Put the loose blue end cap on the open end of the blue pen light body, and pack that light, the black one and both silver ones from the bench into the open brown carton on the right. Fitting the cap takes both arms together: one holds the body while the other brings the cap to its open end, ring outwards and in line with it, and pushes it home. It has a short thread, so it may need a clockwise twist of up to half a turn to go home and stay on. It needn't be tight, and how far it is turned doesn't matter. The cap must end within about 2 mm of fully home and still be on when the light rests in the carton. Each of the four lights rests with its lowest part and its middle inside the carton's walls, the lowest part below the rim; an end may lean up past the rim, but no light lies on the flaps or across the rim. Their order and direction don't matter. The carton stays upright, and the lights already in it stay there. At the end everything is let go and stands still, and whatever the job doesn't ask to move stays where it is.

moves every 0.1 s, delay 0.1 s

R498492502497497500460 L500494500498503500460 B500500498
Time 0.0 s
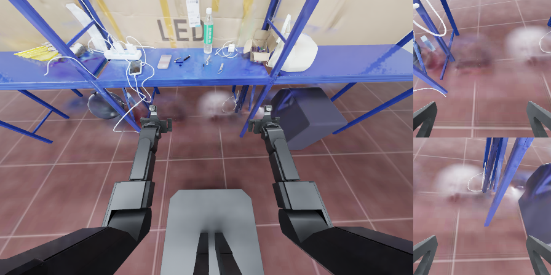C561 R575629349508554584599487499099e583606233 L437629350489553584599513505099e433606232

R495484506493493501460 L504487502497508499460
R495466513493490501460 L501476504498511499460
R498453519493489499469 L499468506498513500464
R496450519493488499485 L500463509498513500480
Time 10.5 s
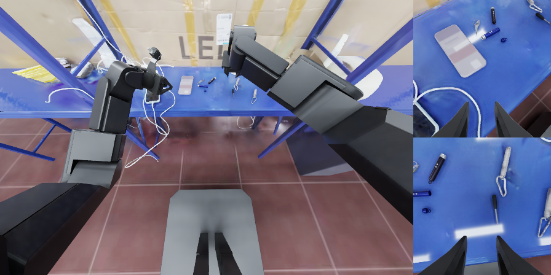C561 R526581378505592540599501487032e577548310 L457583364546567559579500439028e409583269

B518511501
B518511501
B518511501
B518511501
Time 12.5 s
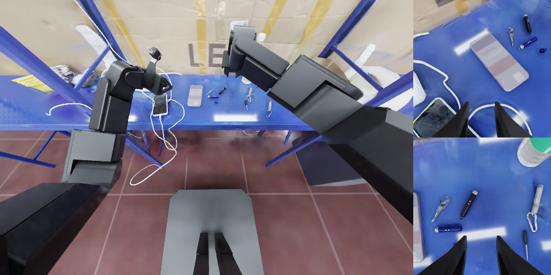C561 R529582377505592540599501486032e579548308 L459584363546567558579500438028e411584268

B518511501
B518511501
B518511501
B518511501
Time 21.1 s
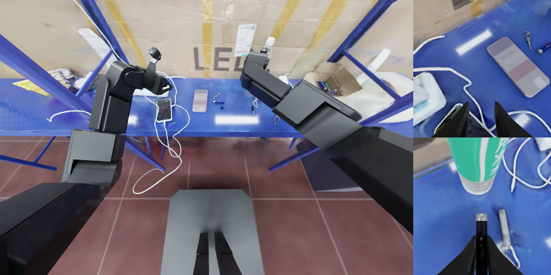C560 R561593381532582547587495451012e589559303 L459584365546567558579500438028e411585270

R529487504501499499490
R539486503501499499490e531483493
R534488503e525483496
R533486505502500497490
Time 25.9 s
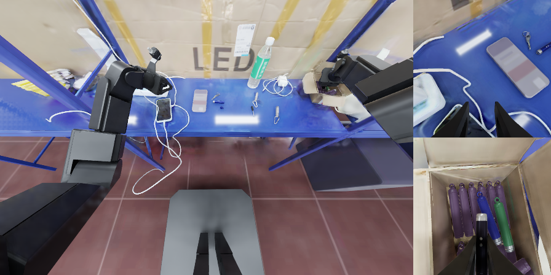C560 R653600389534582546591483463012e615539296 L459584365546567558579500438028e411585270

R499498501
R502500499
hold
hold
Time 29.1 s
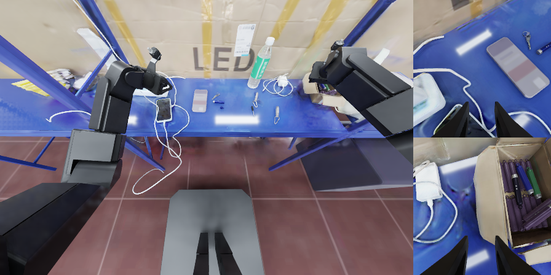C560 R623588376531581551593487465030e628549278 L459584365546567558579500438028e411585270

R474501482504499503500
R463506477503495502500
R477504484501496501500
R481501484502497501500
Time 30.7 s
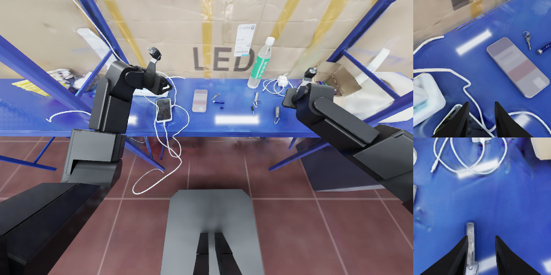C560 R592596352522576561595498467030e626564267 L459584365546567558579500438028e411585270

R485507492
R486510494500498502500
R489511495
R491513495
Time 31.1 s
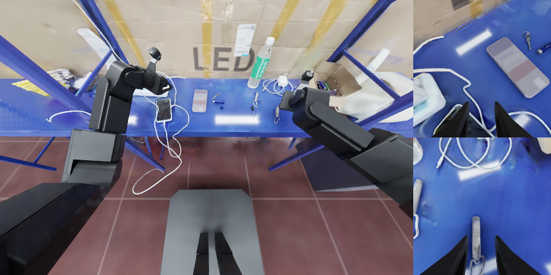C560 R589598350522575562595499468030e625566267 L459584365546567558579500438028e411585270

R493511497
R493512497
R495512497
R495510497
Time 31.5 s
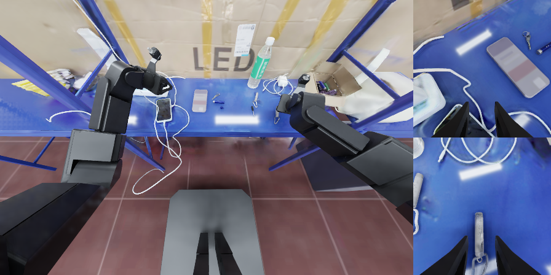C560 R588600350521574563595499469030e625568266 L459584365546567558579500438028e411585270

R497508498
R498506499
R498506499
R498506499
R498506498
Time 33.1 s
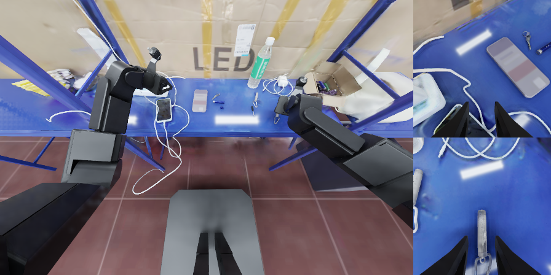C560 R587603350520575563595500470030e624570265 L459584365546567558579500438028e411585270

R502508500
R501507500
R501508500499499500500
R501508500
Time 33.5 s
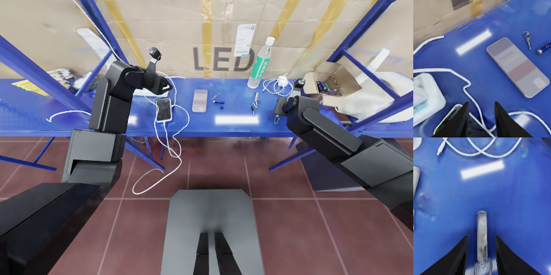C560 R587606351519575563596500471030e623571265 L459584365546567558579500438028e411585270

R502508499
R500508499
R499509498
R500509499
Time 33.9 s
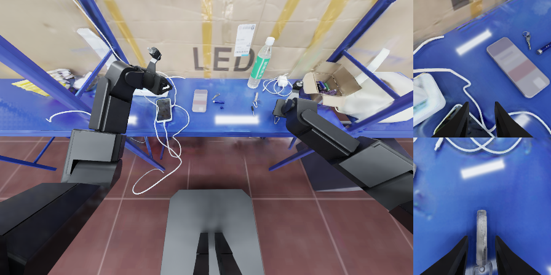C560 R587608351519575563596500471030e623572264 L459584365546567558579500438028e411585270

R501508499
R501508499
R500508498
R500507499
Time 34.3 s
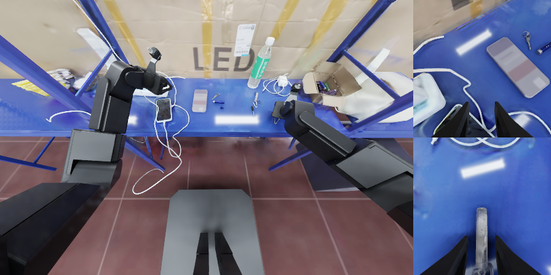C560 R588610351520575563596500471030e622573264 L459584365546567558579500438028e411585270

R500505499
R500503498
R500502498
R500502498
R500502499
R500502498
R500502498
R500502499
R500500500
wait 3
R500499501500500500471
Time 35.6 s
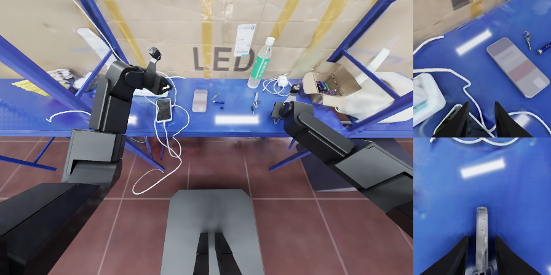C560 R588611351519575563596500471030e622573263 L459584365546567558579500438028e411585270

R500499501500500500471
R501499501501500500485
R501499501501500500490
R501500500500500500490
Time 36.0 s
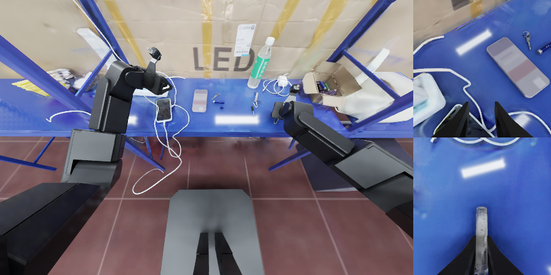C560 R587611351519575563596500471012e622573264 L459584365546567558579500438028e411585270

R501500500500500500489
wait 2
R501486500
R502473500
R512459510501500498490
R527447522502500496490
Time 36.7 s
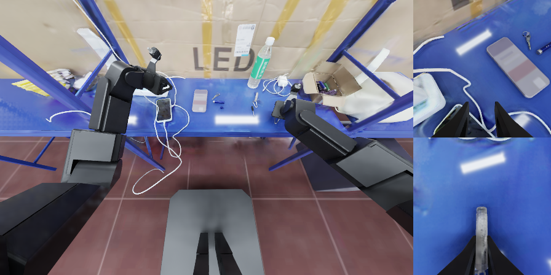C560 R588607350518579559595500470012e623570265 L459584365546567558579500438028e411585270

R535451527503501496490
R536466523502502496490
R536479518500503497490
R526485512500503498490
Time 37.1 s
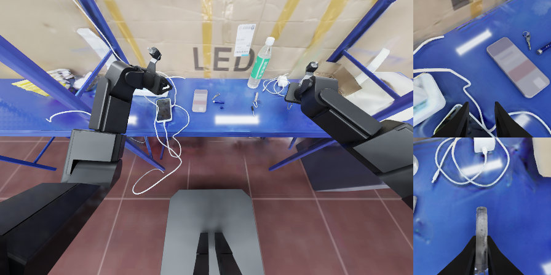C560 R597595359520577560596497471012e627562269 L459584365546567558579500438028e411585270

R529482516501504497490
R532485519500502496490
R540484522500504496490
R532487514501504497490
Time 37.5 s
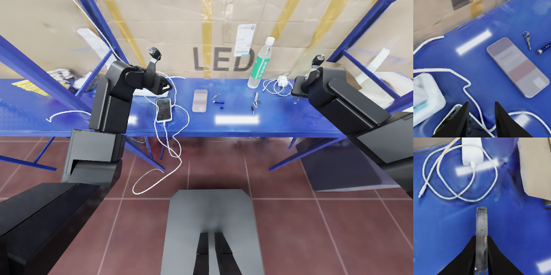C560 R606592366524578558595494470012e628558271 L459584365546567558579500438028e411585270

R532488514501504497490e501494503
R533490518499503497490
R539487523500505497490
R526487517501503498490
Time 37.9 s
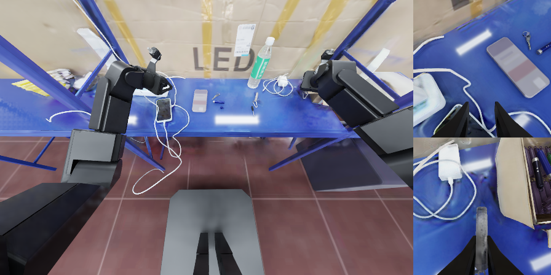C560 R619589372529578556594489467012e628555273 L459584365546567558579500438028e411585270

R522492516500503498490
R525493520
R531489525500503498490
R522492515500503498490
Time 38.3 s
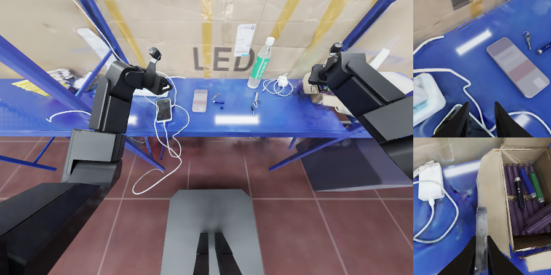C560 R627588378531578555593487466012e627552276 L459584365546567558579500438028e411585270

R521497513500502498490
R525498516499500498490
R534496518499503498490
R524493512500503499490
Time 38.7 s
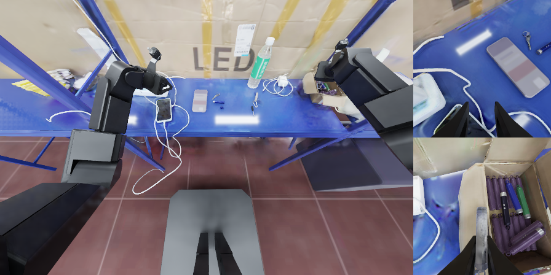C560 R639587385534578553592484464012e625548281 L459584365546567558579500438028e411585270

R523502509
R525507512500500498490
R530507511499503499490
R522502507
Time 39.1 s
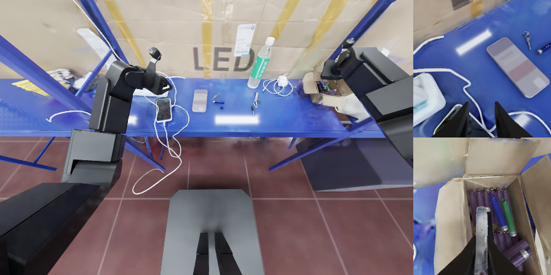C560 R648590388535578553592483464012e623545286 L459584365546567558579500438028e411585270

R514506506
R507510507
R503511507
R503507507
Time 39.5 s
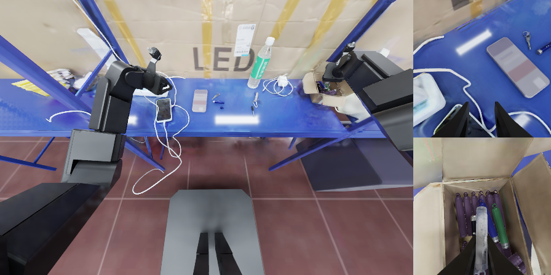C560 R653595389535578552591484463012e620543290 L459584365546567558579500438028e411585270

R504503506
R503499504
R502499504
R501499506
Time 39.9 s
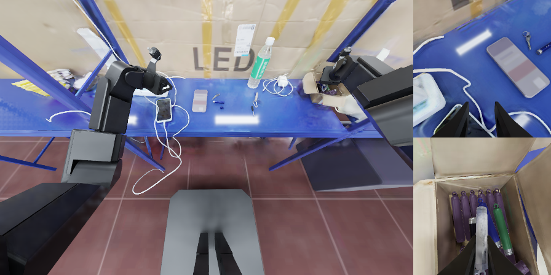C560 R654598390535579551591484462012e617543293 L459584365546567558579500438028e411585270

R500500507
R500501506
R500499505
R500496503
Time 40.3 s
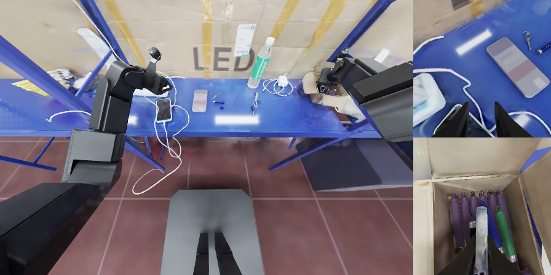C560 R654601391535578551591484462012e614541295 L459584365546567558579500438028e411585270

R500493504
R499492505
R499493504
R498493505
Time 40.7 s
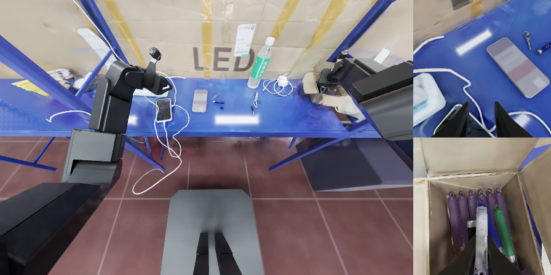C560 R655601391536579551591483462012e614541296 L459584365546567558579500438028e411585270

R497494505
R497495504
R498498502
hold
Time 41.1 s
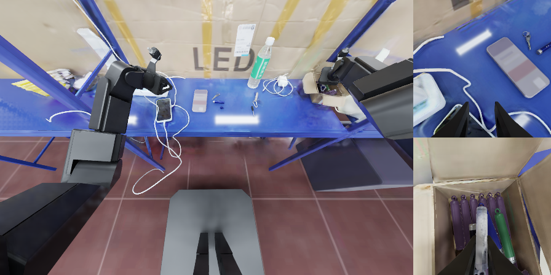C560 R655600392536578551591483462012e614540296 L459584365546567558579500438028e411585270

hold
R500500500500500500519
R500500500500500500519
R500500500500500500516
hold
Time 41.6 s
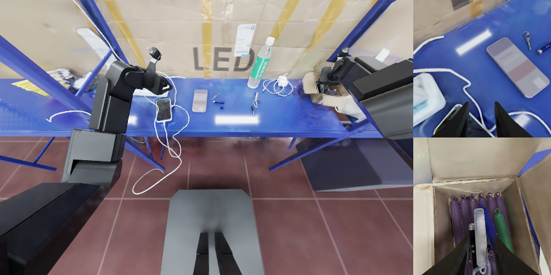C560 R655600392536578551591483462029e614540296 L459584365546567558579500438028e411585270

hold
hold
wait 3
R496487496
R493475493
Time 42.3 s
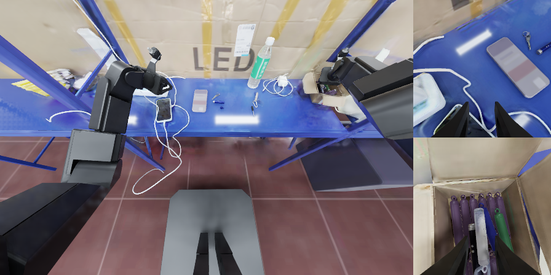C560 R653599391537579549590482461029e616541294 L459584365546567558579500438028e411585270

R480465491504496499500
R474462484504499500500
R462474488504496501500
R457485495504495501500
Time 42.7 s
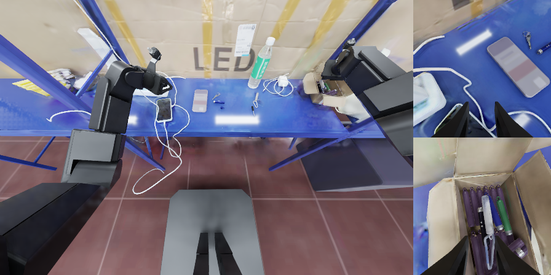C560 R644588386537578551590483461029e623546286 L460584365546567558579500438028e411585271

R460494492502496501500
R479497493
R481498494502498501500
R478499492
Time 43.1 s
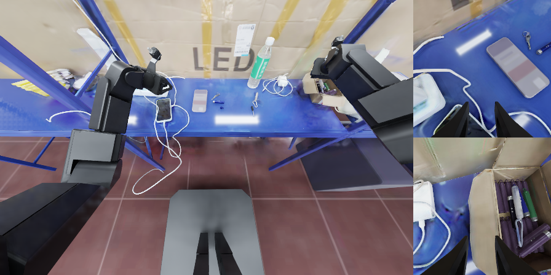C560 R631586385534578553592486463029e623550283 L459584365546567558579500438028e411585270

R466502491501499502500
R477501495502498502500e497512496
R473501497502497501500e495514498
R466505495501499503500
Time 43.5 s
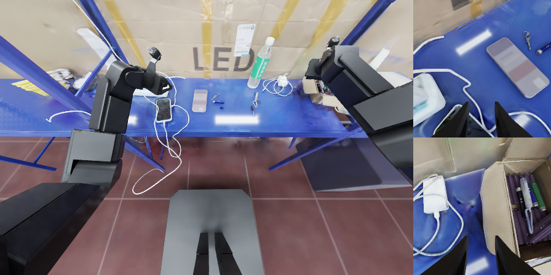C560 R623587382534577554591487461029e622553282 L459584365546567558579500438028e411585270

R455505497502497503500
R468502499501497502500
R471503497501497502500
R470504494501499502500
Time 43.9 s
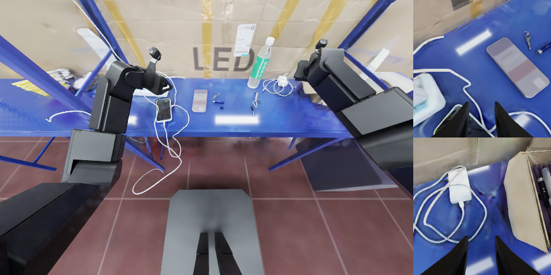C560 R611587381531577556592491462029e619557283 L459584365546567558579500438028e411585270

R458507494501497503500
R467506497500496502500
R470506496500497502500
R471505494501499502500
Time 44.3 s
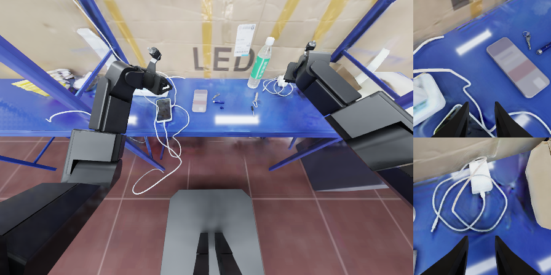C560 R600588380529577557592493463029e615560285 L459584365546567558579500438028e411585270

R458509494501497503500
R468508495501497502500
R471509495500497501500
R472510494501499501500
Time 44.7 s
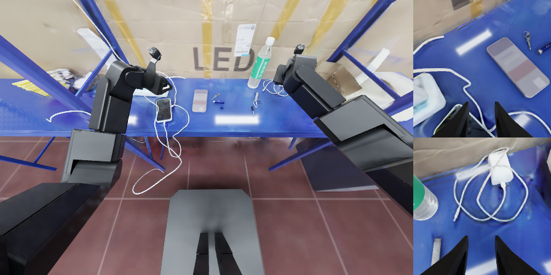C560 R589590379526576559593496464029e612563287 L459584365546567558579500438028e411585270

R460515493500498503500
R469513494499497502500
R475511496500498501500
R481510496501500501500
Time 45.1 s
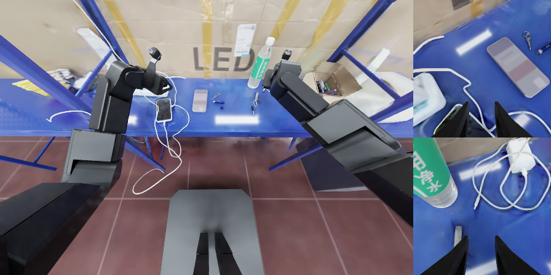C560 R578593377525576560593498464029e606567289 L459584365546567558579500438028e411585270

R474514494
R476514494500498502500
R483510496
R489507496
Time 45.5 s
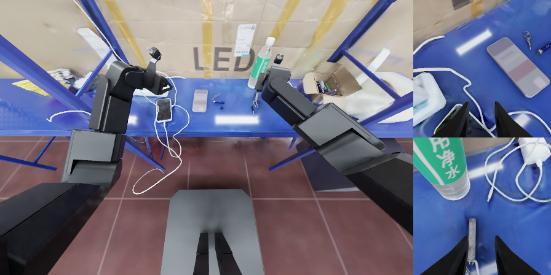C560 R570598376523576561594500465029e602570289 L459584365546567558579500438028e411585270

R493508497
R495510498
R497512497
R498513497
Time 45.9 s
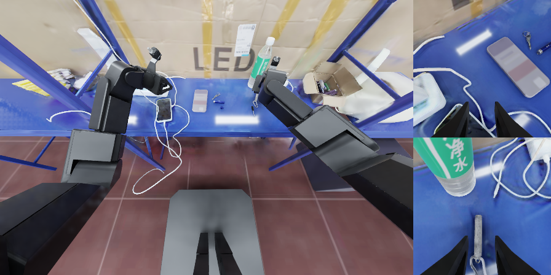C560 R568599376522575562594500466029e600572289 L459584365546567558579500438028e411585270

R499513497
R500514497
R502511498
R503509498
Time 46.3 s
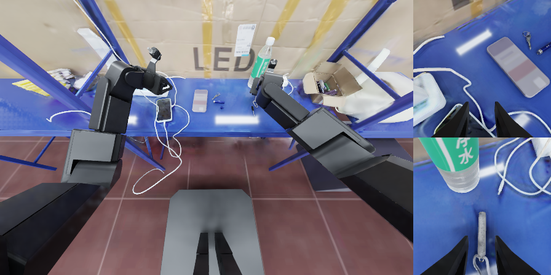C560 R567601376522575563594500467029e600573288 L459584365546567558579500438028e411585270

R504507498
R503507498
R503507498
R503507498
R502506499
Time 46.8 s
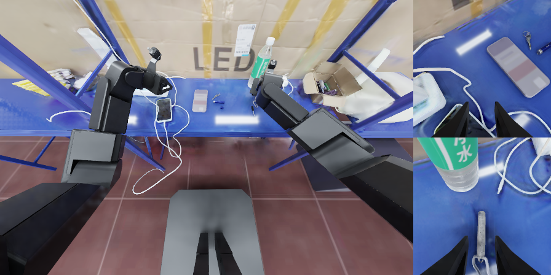C560 R567602375522575562594500466029e600573288 L459584365546567558579500438028e411585270

R501503499
R501501500
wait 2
R500503501
R500504501
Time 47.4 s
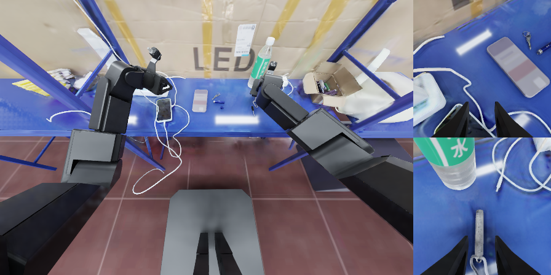C560 R568603375522576561594500466029e599574288 L459584365546567558579500438028e411585270

R500507501
R500508502
R500507501499501500500
R500506501
